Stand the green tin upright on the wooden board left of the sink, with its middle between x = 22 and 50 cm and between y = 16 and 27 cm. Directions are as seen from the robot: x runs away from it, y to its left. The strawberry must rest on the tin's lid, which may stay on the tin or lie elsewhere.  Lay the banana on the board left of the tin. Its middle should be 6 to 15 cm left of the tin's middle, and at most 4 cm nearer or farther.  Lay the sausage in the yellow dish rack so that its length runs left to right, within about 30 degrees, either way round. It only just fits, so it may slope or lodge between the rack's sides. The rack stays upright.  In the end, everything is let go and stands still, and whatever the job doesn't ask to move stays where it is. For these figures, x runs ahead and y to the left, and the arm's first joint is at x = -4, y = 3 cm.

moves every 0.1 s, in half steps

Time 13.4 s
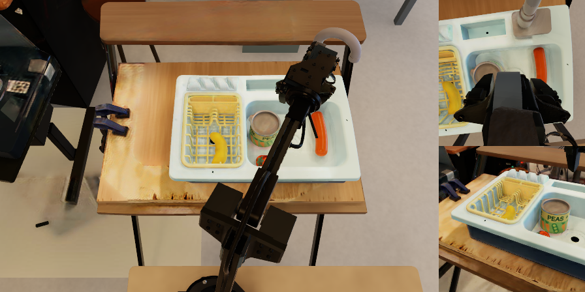C564 R540646344505597525401502512051

R495514497495502502475
R488528494486502502475
R479544493480508503486
R480552492478510504500
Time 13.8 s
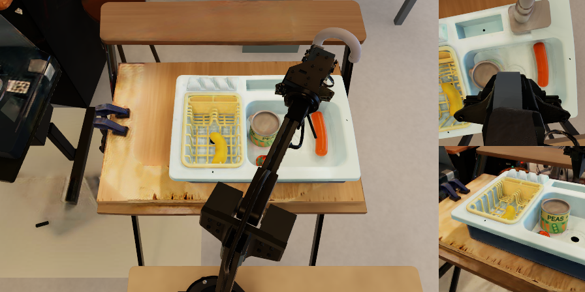C564 R540648343505597522402501517026

R480544494482504504500
R482538495483504502500
R485534494483506502500
R485532494485504503500
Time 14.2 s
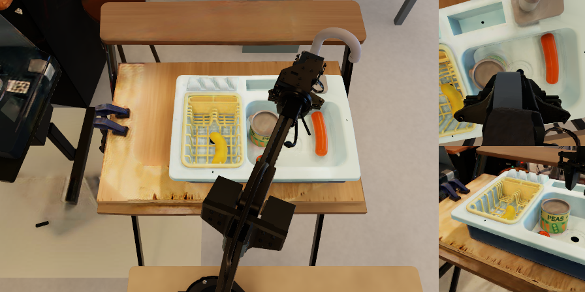C564 R537656343503599513402500522026

R486530493485504503500
R488524494487504502500
R491514495491502500500
R489516494491500500500
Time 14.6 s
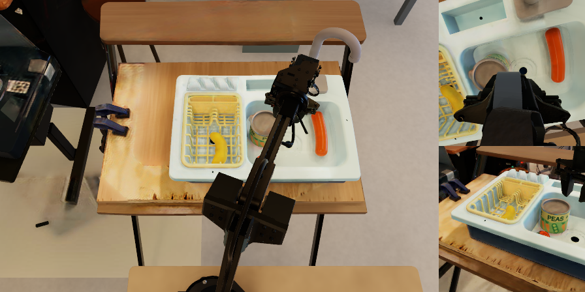C564 R536660342502600507403500525026

R489518494490500502500
R489518494490502502500
R491520495488502501500
R494514495491502500500
